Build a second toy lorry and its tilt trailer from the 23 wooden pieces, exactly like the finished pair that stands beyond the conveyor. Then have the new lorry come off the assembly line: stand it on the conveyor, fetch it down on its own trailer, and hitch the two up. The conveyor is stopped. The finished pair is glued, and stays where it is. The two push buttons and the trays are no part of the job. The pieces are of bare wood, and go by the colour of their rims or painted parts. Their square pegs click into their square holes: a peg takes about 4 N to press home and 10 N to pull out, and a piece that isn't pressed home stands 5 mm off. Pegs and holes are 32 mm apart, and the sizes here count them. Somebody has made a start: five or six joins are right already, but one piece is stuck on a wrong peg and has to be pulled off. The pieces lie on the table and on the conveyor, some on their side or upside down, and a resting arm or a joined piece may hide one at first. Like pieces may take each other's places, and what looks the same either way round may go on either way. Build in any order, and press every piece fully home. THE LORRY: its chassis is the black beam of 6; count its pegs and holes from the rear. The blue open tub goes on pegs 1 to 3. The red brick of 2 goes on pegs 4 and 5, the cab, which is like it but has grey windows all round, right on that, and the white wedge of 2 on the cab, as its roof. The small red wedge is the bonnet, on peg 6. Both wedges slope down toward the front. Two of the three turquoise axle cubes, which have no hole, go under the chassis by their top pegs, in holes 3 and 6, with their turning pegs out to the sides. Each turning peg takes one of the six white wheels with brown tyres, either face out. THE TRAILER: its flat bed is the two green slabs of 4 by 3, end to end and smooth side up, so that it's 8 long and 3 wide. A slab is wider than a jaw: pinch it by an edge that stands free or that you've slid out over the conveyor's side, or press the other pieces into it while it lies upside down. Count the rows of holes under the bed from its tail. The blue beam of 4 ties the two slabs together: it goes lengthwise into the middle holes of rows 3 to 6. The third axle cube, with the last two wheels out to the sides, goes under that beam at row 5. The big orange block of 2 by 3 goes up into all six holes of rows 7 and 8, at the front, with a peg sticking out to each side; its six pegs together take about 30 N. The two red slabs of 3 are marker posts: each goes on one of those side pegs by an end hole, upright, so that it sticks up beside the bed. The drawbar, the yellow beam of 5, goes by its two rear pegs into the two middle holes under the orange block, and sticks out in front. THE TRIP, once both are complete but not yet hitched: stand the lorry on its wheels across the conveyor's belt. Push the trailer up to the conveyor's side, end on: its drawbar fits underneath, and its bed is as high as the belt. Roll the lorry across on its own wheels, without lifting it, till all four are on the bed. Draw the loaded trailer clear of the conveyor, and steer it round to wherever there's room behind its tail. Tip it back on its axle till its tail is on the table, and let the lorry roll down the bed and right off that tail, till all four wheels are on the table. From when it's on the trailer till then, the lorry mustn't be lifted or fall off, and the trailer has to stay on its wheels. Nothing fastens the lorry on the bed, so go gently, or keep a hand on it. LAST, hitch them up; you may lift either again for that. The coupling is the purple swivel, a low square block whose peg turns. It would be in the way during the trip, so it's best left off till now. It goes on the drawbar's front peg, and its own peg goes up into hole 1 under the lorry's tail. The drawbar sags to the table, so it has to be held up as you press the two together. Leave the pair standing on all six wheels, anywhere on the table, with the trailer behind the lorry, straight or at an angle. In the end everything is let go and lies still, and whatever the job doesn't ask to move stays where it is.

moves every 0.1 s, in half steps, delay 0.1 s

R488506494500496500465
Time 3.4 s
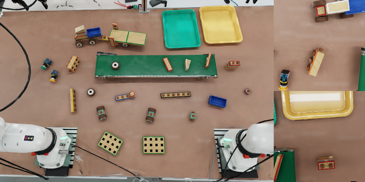C572 R637652403502600500600498494089e634590285 L377649401501600495600499504088e372589286

R476512488500492500465
R444530473498482498466
R415542459498472496484
R385556438498462494500
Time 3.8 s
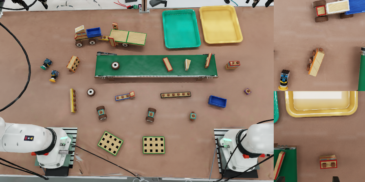C572 R633655402502600498600498499054e633590284 L377649401501600495600499504088e372589286

R367564422498456492500
R365566410498452490500
R369568406500450490500
R373568408500448490500
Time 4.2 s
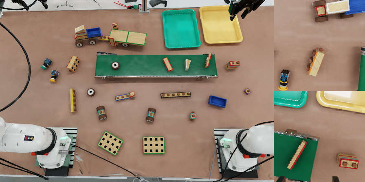C572 R610666394503600495598498520054e629588281 L377649401501600495600499504088e372589286

R377568410500448490500
R379568414500448490500
R379568418502448490500
R379568422502448490500
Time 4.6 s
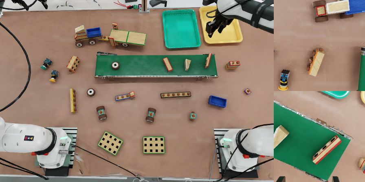C572 R587678381507600493589497545054e625587276 L377649401501600495600499504088e372589286

R377568426502450490500
R375570430500450492500
R371574436498448492500
R367578440498448492500
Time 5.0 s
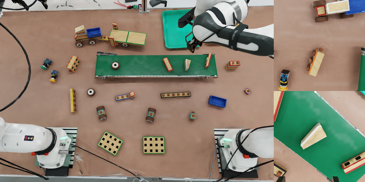C572 R566689367512599495575494566054e621588276 L377649401501600495600499504088e372589286

R363582444498448492500
R359584446496448494500
R355582448496450494500
R351580452496450494500
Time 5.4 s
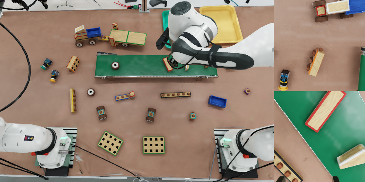C572 R545701355517598496554493584054e615591282 L377649401501600495600499504088e372589286

R347580456494450496500
R343580454494450496500
R341582454494450496500
R341582454494450494500
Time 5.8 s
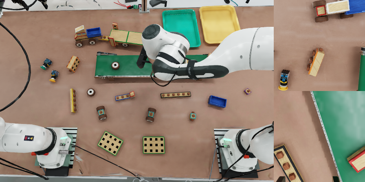C572 R524713344521598499531495595054e604598291 L377649401501600495600499504088e372589286

R341580450494450494500
R343580450494450492500
R341578450492450492500
R353572454494454494500
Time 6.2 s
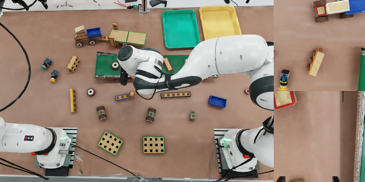C572 R501725334523597502505497600054e589611297 L377649401501600495600499504088e372589286

R360566462494460494500
R394550479496470496500
R422536493498478496500
R454518509500488498500
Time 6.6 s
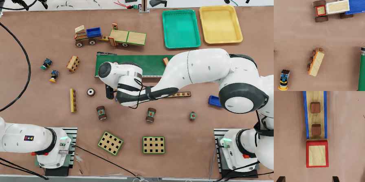C572 R483736324525597503485501599054e575626298 L377649401501600495600499504088e372589286

R476502518502492498500
R488492520
R494490518
R496490514
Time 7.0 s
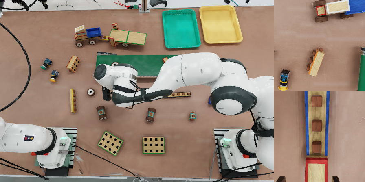C572 R479738324525597503481502598054e571631298 L377649401501600495600499504088e372589286

R496494512
R496496508
R496500504
R496502502
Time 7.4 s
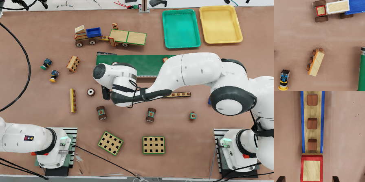C572 R479737326525597505480500598054e571632297 L377649401501600495600499504088e372589286

hold
hold
hold
hold
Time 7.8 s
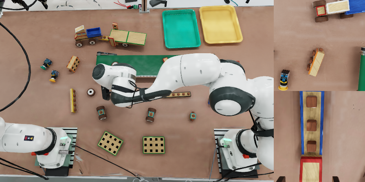C572 R478737326526597505480500598054e571633297 L377649401501600495600499504088e372589286

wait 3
R504504500
R506512500
R510526500
R512540500
R514552500
R514560500
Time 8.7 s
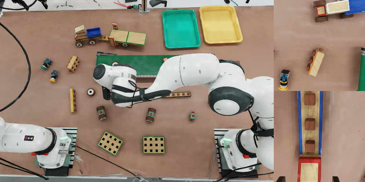C572 R479740326527596505480501598054e570634298 L377649401501600495600499504088e372589286

R514556500
R514550500
R512538498
R510528498
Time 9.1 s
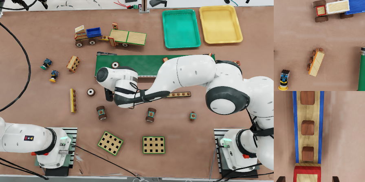C572 R481748327527596505479501598054e570636299 L377649401501600495600499504088e372589286

R508518498
R506512498
R504508498
R504508498
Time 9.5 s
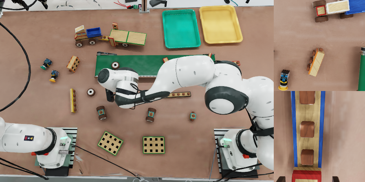C572 R481750327527596505479501598054e570637299 L377649401501600495600499504088e372589286

R504508498
R504508498
R506506498
R506502498
R506496498
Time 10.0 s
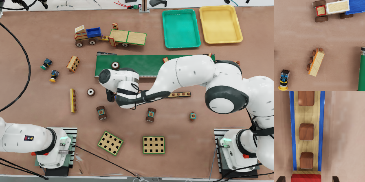C572 R481752327526596505479500598054e570637299 L377649401501600495600499504088e372589286

R504492496
R502488496
R502488496
R502490498
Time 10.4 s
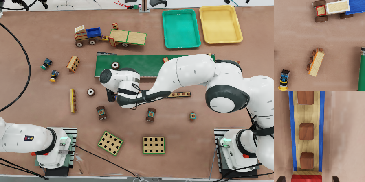C572 R482752327525597505480500598054e571636300 L377649401501600495600499504088e372589286

R504494500
hold
hold
hold
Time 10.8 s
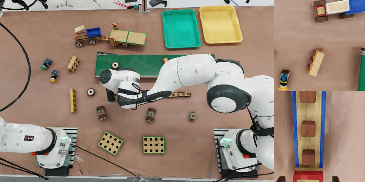C572 R482751327525597505480500598054e571635300 L377649401501600495600499504088e372589286

hold
hold
hold
R498502500500502500460 L510506494496504496465
R498502500500502500460 L522510488494508492465
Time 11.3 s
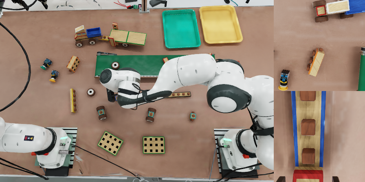C572 R482751327526597505480500598053e571635300 L377649401501600495600499504088e372589286

R498502500500502500460 L550524471484518480466
R498502500500500500465 L577536457476526470484
R498500500500500500469 L605552439467536458500
R498500500500500500469 L623562432461544451500
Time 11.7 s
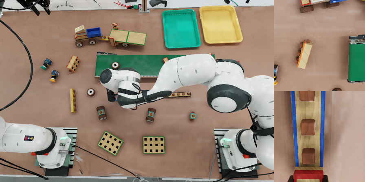C572 R482751327526597505480500598031e571635300 L385653396510599486599489496053e372590288

R498490500500500500469 L631568428457548445500
R498480500 L635568426455550443500
R498458500 L635566428455550441500
R498434500 L633560430457548441500
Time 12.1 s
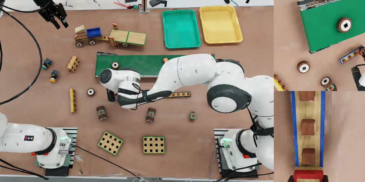C572 R482750327525597505480500598031e571635300 L405663384529587460590461480053e373594295

R500410500504500500490 L633556434457548439500
R502396498506498502490 L631552436457548439500
R504394498522494510490 L631550438455548439500
R510400498534492516490 L631552438455548439500
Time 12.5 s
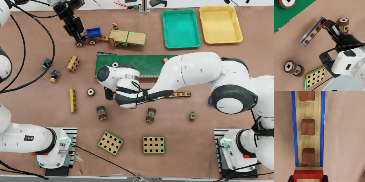C572 R480739328524597509480496598031e573629298 L426674371538565434569432473053e376602307

R516410500554486523490 L633554440455550439500
R524418500568482527490 L635554442455550437500
R528420498576480531490 L637556442455550437500
R532420498580480533490 L637558444455548437500
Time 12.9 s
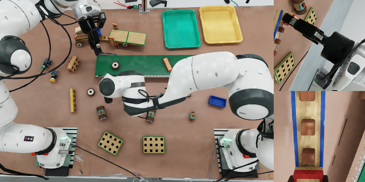C572 R478726329510593536476467591031e579616291 L446683358534535413539410479053e381618321

R532416502580480533490 L623552452459544443500
R528414504578480533490 L609548461463538447500
R522412506576480535490 L578534479473528458500
R516410508576480535490 L552524493482520468500
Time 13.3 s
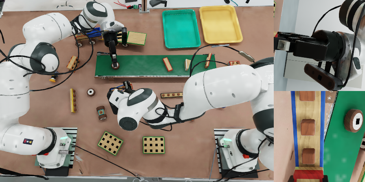C572 R480716330489569571477428566031e585604280 L465692347518507402512401495053e392643331

R516408510578482535490 L524510508492510478500
R512406508578482535490 L508496516498504488500
R508412506572484533490 L500486518502500492500
R506420504566484531490 L498482514
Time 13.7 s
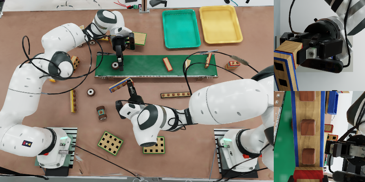C572 R481704331471532590487405530031e586601273 L470696346512499401502400501053e399660332

R504436504550488525490 L500482508
R500456506536492516490 L500484504
R496476506522496510490 L502488502e504512498
R492486508512498504490 L502494500e504512498
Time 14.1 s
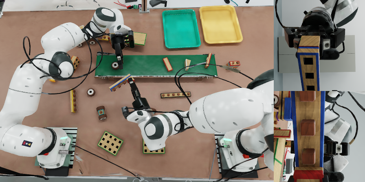C572 R483695331463505593498400505031e585601270 L470695347512500401500400500053e399661332

R492494508508500502490 L504498500
R492496508506500502490
R492496506506500502490
R492496506 L502504500
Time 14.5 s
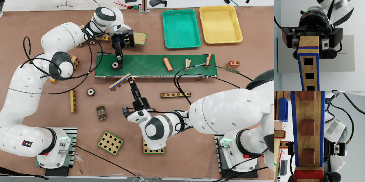C572 R483694331462502593499400502031e585601270 L470694347512500401499400500053e399661332

R494500504
R494502504
R492502502
R492500502
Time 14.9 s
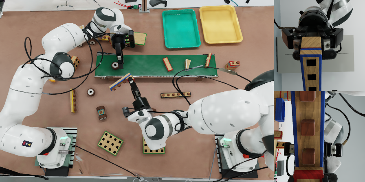C572 R482694331462500593500400500031e584602269 L470694347512500401500400500053e399662332

R494498502
R496498502
hold
hold
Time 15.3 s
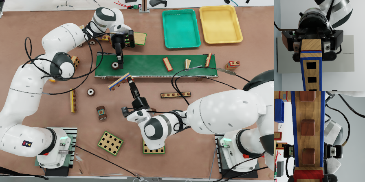C572 R481694331462500593500400500031e583602269 L470694348512500401500400500053e399662332

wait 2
L502500494
L506498490500502502500
L516498478e504478496
L524498468
L531496456500504502500
L533496446
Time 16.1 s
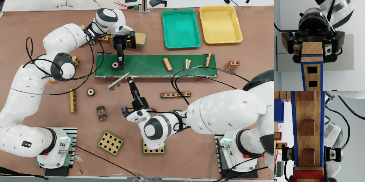C572 R481694331462500593501400500031e583602269 L473695345510499401500400501053e401661331

L527494444
L519492444
L507490448
L497492452
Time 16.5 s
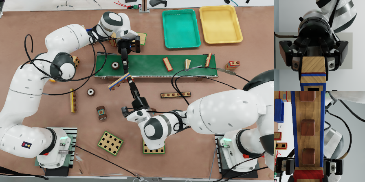C572 R481694331462500593500400500031e583602269 L478695339509499400502400502053e402657330

L491494460
L488496466
L486498474
L486498480
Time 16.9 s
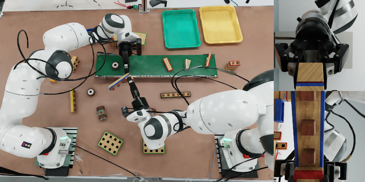C572 R481694331462500593500400500031e583602269 L479694335508499400502400501053e402651330

L486498484
L488500488504498496500
L488500488504498496500
L488500488504498496500
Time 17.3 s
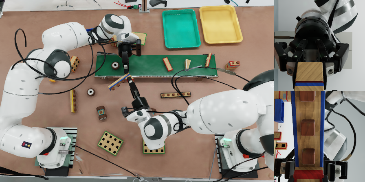C572 R481694331462500593500400500031e583602269 L479694334509499400502400502053e401649330

L488500486
L486500482
L488506478
L490512478496504504500
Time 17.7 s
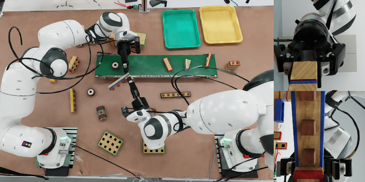C572 R481694331462500593500400500031e583602269 L478692335511501401499400499053e400645329

L494516482496504502500
L496514490
L500508498
L502502504
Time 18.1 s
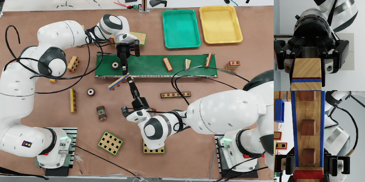C572 R481694331462500593500400500031e583602269 L477693332510499400501400501053e399644329

L502500506
L502500506
L502500506
L504500506
L504500506
L502500506
L502502504
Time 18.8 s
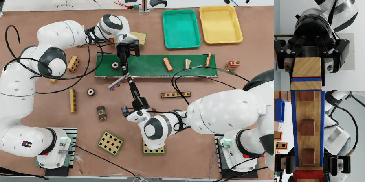C572 R481694331462500593500400500031e583602270 L477693332510500400500400500053e399644329

hold
hold
hold
hold
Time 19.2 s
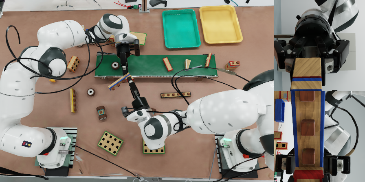C572 R481694331462500593500400500031e583602270 L477694333510500401500400500053e399644329

hold
hold
L498496498
L498496498
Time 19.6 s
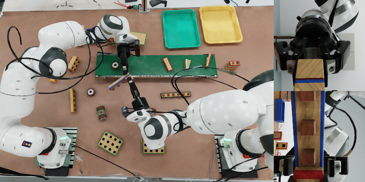C572 R481694331462500593500400500031e583602270 L477694333510500401500400500053e399645329

L498496498
hold
hold
hold
L500498500500500502460
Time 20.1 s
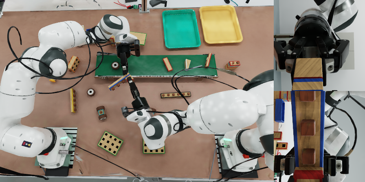C572 R481694331462500593500400500031e583602270 L477694333510499400500400501053e399645329

L500498500500500502460
L500498500500500502460
L500498500502500502466
L500498500500500502469
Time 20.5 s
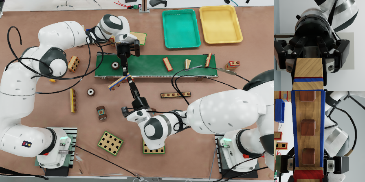C572 R481694331462500593500400500031e583602270 L477694333510499400500400501031e399645329

L500498500500500502469
L500498498500500500469
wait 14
R504502496 L496500502
R504504492 L494500506
R506506488 L488500510502498500490
R508508482498498498490 L484500516
R510510476 L478502520
R514512468 L472502526
R516514464 L466502530504498502490
R517516458 L462502533
R519516454 L457502539
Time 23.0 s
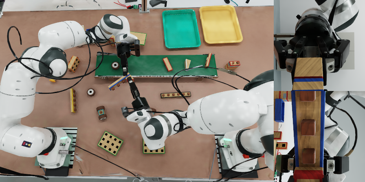C572 R482694331463500593500400501031e584602269 L477694333509500400501400500031e399645329

R519516452498496496490 L455500541
R514506468 L468498532
R506496484 L482502520
R502490494 L490506512
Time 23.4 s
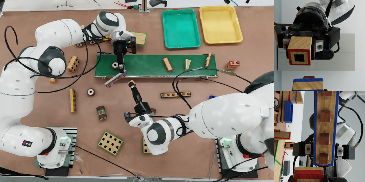C572 R484697325461504592497400503031e584601268 L472693337511501401502400500031e397645330

R498490496 L494508508
R502484502504502504490 L502506506
R508476508506504506490 L514506504498502496490
R502478516506504506490 L520504496
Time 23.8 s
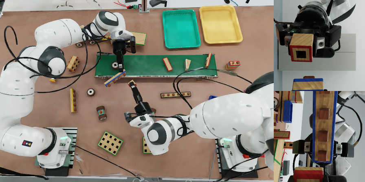C572 R485697326462503592498400502031e585601268 L472693337511501401502400499031e397645330

R494484520504502504490 L524506488
R492490516 L520508490
R492494512 L516510494
R490494508 L512510500
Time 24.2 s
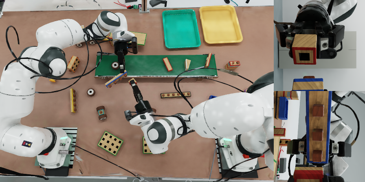C572 R485695327463502593498400501031e585600268 L473692336509501400501400499031e399645330

R488496506 L510510502
R488496506 L510510504
R488496506 L510510504
R488496506 L510508504
R490498504 L510506504
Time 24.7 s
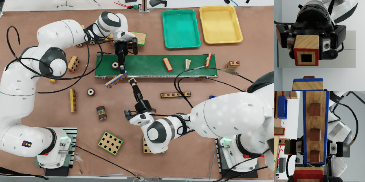C572 R485694328463501593499400501031e585600268 L474693335508501400501400499031e399645330

R490500500 L508502506
R492504498 L506498506
R492506496 L502496506
R494506498 L502494504
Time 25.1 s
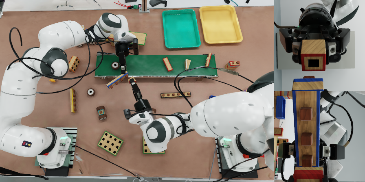C572 R485693329463501593500400501031e585600268 L475694335509500400500400500031e399647330

R494506498 L500496502
R496506498
R498506498
R498506498 L502498498
